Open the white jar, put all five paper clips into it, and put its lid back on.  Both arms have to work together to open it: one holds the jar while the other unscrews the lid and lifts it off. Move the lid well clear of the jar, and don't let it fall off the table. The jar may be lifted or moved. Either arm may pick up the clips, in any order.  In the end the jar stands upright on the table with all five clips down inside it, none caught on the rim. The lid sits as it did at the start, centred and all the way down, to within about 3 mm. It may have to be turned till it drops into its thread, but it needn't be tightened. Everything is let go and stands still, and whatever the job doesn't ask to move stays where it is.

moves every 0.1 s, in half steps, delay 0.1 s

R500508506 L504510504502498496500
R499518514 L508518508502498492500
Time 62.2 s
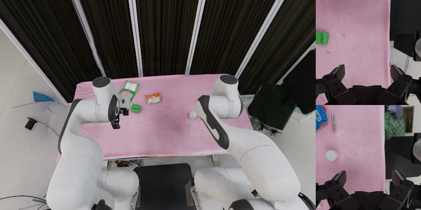C557 R570712365499600496499496400085e572624250 L446710364501600501501501400085e448625245

R496556544 L523560527509492472500
R492594572 L538602544512486453500
R489638598498500500500 L553646559516484433500
R484668613 L559674567514482423500
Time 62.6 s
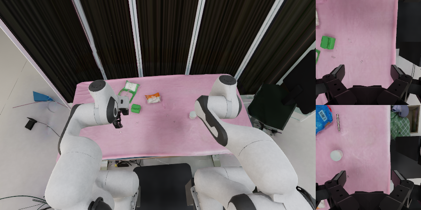C557 R570717371499600500499500400085e572622256 L449715369515599508506508400085e446624248

R480682621494500500500 L560688571510482418500
R477684625492500500500 L556692575508480420500
R477672627494500500500 L550688579506482426500
R477660627 L545686588506482430500e582518841
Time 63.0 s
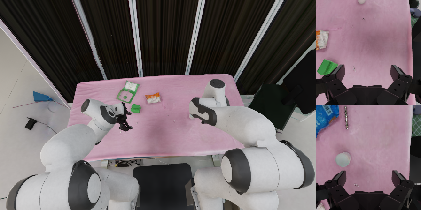C557 R569740387499600501500501400085e572617284 L460738377555581519519510402085e437619270

R478642615 L539676596507484434500e618558851
R480628605 L535672604509486434500e628602853
R481606587 L523664599509490444500e607630822
R484588573498502498500 L513656587506492454500e578650776
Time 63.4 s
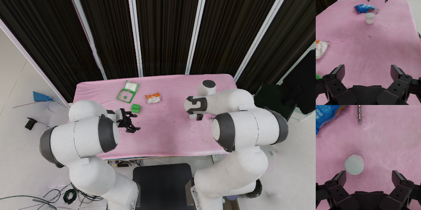C557 R568760402499600500500500400085e571621313 L469755385578556527529505404085e444621306

R487564553 L507630564504496466500
R490548540 L506596546501496474500
R493530526 L506554534503498482500
R495520518 L505522528505496488500
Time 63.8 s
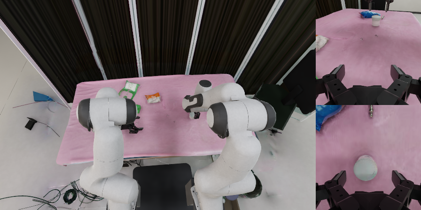C557 R566769409499600499499499400085e571627325 L471774392586542528531499405085e453638337

R495514512 L501504522506496492500
R496512508 L499496516506496494500
R498512506 L499498512504496496500
R498514504 L499500510504496496500
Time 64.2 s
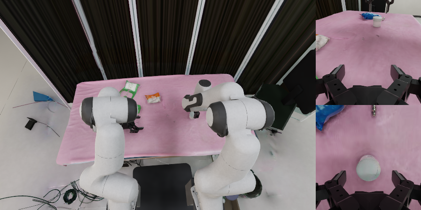C557 R566769410499600500499499400085e571627326 L471776394588539528531499405085e453642341

R498514504 L500500508504496496500
R498512504 L500500508504496496500
R500510506 L500502508504496496500
R500510506 L500500508504496496500
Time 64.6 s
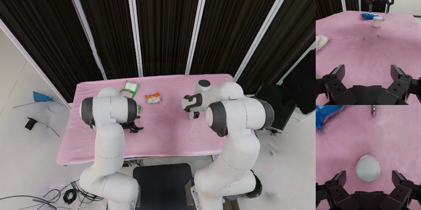C557 R566770410499600499499499400085e570628326 L471776394588539528531499405085e453642341

R500510506 L500500508504496496500
R500510504 L500500508504496496500
R500510504 L500502508504496496500
R500510504 L500502508504496496500
R500510504 L500502506
R500510504 L500504504
R500510504 L500504504
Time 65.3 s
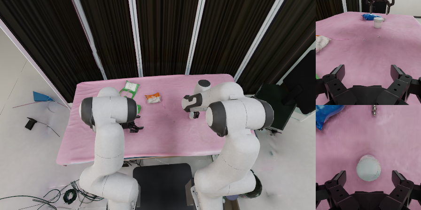C557 R566770410499600499499499400085e570628327 L471775395588538529532499405085e453642341

R500508504 L500504504
R502504502 L500504504
L500504504
L500504504
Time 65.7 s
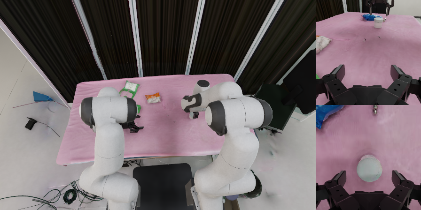C557 R565771411500600499499499400085e570628328 L471775395588538529532500405085e452642341

R502496500 L500506502
R502496498 L500506500
L500504500
hold
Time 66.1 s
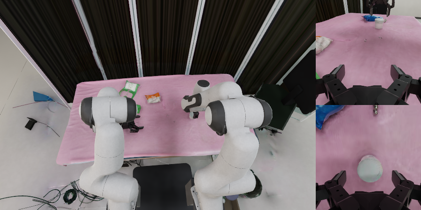C557 R566771411500600499499499400085e570629328 L471775395588537530533500406085e452643341

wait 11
R500502498
R502506496
R502514496502500500487
R502524496502500500487
R502528496500500500488
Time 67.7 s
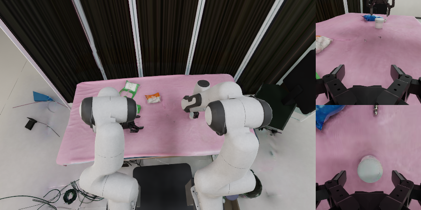C557 R566772411500600500499500400079e570629328 L471776396588537530533500405085e452643342

R502530496
R500528500
R500524502
R500520502500500500460
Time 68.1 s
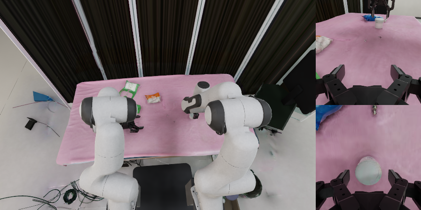C557 R566773410500600500499500400072e570629329 L471776396588537530533500405085e452643342

R500516502500500500460
R500514504500500500460
R500514502500500500460
R498508502500500500460
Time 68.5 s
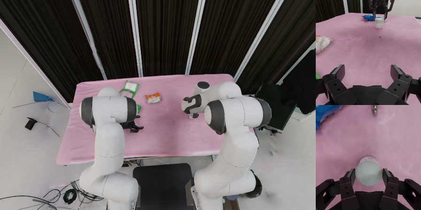C557 R566774410500600500499500400051e570629329 L471776396588537530533500405085e452643342

R496502502500500500460
R468488496500500500460
R438474493
R385470484
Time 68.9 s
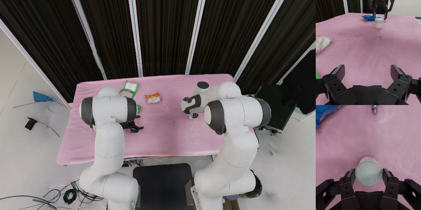C557 R564773410500600500499500400051e569629329 L471776396588537530533500405085e452643342

R341468476
R312476464
R302484460
R306490460
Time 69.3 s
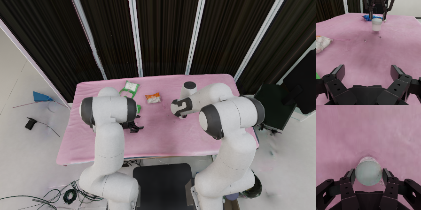C557 R542770408500600502499502400051e563628326 L471776396588537530533500405085e452643342

R314494466
R325498477 L504500500
R331504483 L508500502
R344510490 L526500509
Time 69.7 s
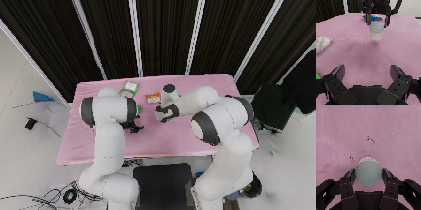C557 R512767402500600502499502400051e555628324 L471776396588537530533500405085e452643342

R356516492494500500490 L545500514
R380522498494500500490 L557508519
R400526501494500498490 L561518519
R428532504494500498490 L549530517
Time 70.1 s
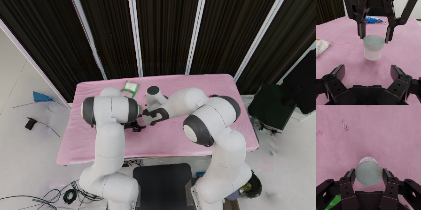C557 R491767398499600502500502400051e547631325 L477775397588535531533500406085e454643342

R444536505494502498490 L537538514
R464534506494502498490 L519538511496500506500
R478528505494502498490 L510534509
R486520505 L502524508
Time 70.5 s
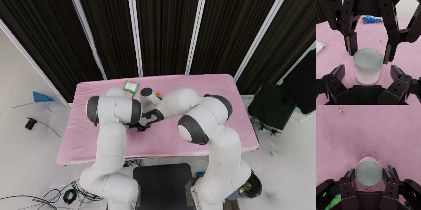C557 R484771398500600502500502400051e543634328 L483778399588535531533500405085e457645343

R490514505 L500516508
R492510506 L500510506
R492508506 L500508506
R492508504 L500508504
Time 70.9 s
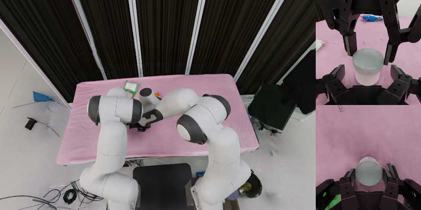C557 R483772398500600502499502400051e543635329 L483780399588536530533500405085e457647344

R492508504 L500508504
R494510504 L500508504
R494510504 L500508504
R494510504 L500508504
R494510504 L502506504
R494510504 L502504502
R492508504
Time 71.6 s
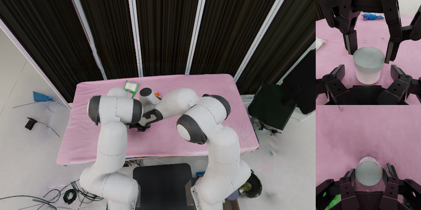C557 R483772398500600501499501400051e543636329 L483781399588537530533500406085e458647344

R492508504
R494504502
hold
hold
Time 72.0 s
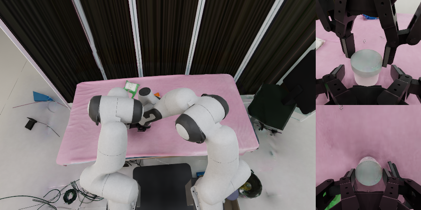C557 R482773399501600500499500400051e542637330 L483781399588538530532500405085e458647344

hold
hold
L498508504500500498483
L496518506500500498483
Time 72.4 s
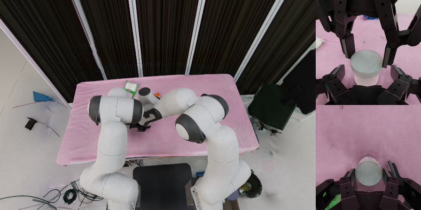C557 R482773399501600500499500400051e542637330 L483781399588538530533500405085e458647344

L496518504500500500484
L496514504
L498508502502500498460
L500502502502500498460
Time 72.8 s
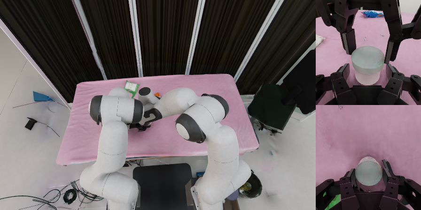C557 R482773399500600500499500400051e542637330 L483783400587539530533499406068e458648345

L500500502502500498460
L500500502502500498460
L500500502502500498460
L500500502502500498460
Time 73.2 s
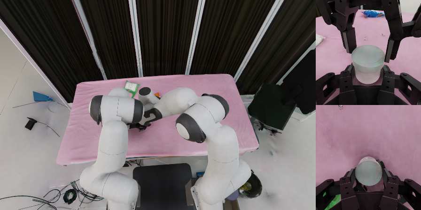C557 R482773399500600500499500400051e542637330 L483783400587539530533499406045e458648345

R500500498500486500490 L500500502502500498460
R500500498500472500490
R500500498500430502490
R500500498500394502490
